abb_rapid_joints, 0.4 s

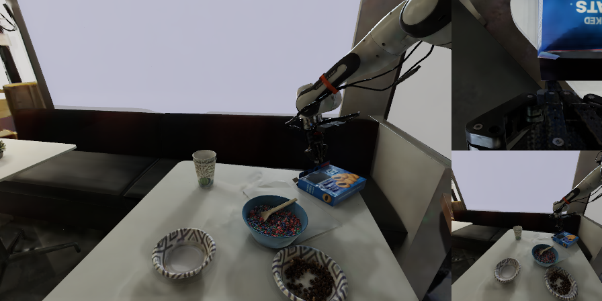R joints -48 61 13 -78 -19 116 -5, 478 -395 23, -33 13 -93, 38 92 0, 0. Camera 320 531 466, 53 -75 -39, -82 -57 -2
MoveAbsJ [-47.6,60.9,13.4,-77.6,-19.4,116.5,-5.1], vmax, fine, tool0;
g_MoveTo 0.4;

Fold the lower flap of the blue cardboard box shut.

MoveAbsJ [-49.2,54.8,13.1,-87.6,-19.3,121.4,-5.8], vmax, fine, tool0;
g_MoveTo 0.0;
